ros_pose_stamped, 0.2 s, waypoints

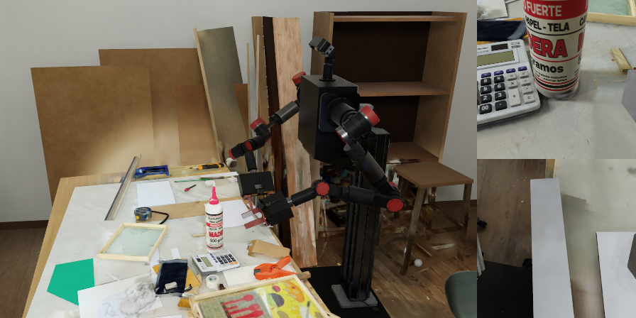R 303 197 44, -12 69 -71, 98 18 0, 70. L 392 412 114, 93 2 -37, 2 -100 -2, 70. Camera 570 1776 849, -10 -93 -34, -99 11 0
right_pose: {position: {x: 0.3027, y: 0.1967, z: 0.0441}, orientation: {x: -0.592, y: -0.710, z: -0.246, w: 0.291}}
right_gripper: {position: 0.0700}
left_pose: {position: {x: 0.3920, y: 0.4123, z: 0.1144}, orientation: {x: -0.827, y: -0.001, z: -0.562, w: 0.014}}
left_gripper: {position: 0.0700}

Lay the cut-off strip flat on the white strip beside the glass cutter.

right_pose: {position: {x: 0.3028, y: 0.1968, z: 0.0423}, orientation: {x: -0.589, y: -0.713, z: -0.248, w: 0.289}}
right_gripper: {position: 0.0618}
left_pose: {position: {x: 0.3919, y: 0.4123, z: 0.1143}, orientation: {x: -0.827, y: -0.001, z: -0.562, w: 0.014}}
